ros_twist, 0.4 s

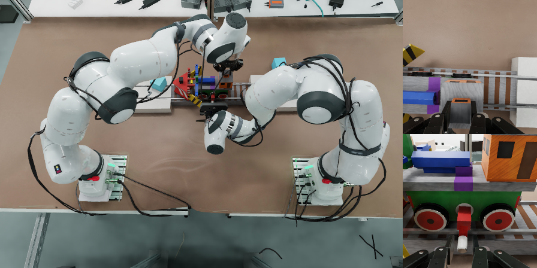R 344 -17 61, 87 2 -50, 2 -100 0, 29. L 424 -78 219, 13 1 -99, 5 -100 0, 29. Camera -248 14 1157, 36 2 -93, 1 -100 -2

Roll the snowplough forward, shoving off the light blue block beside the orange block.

right_twist: {linear: {x: 0.000, y: -0.001, z: 0.001}, angular: {x: 0.00, y: 0.00, z: 0.00}}
right_gripper: {position: 0.028}
left_twist: {linear: {x: 0.000, y: 0.000, z: -0.001}, angular: {x: 0.00, y: 0.00, z: 0.00}}
left_gripper: {position: 0.029}
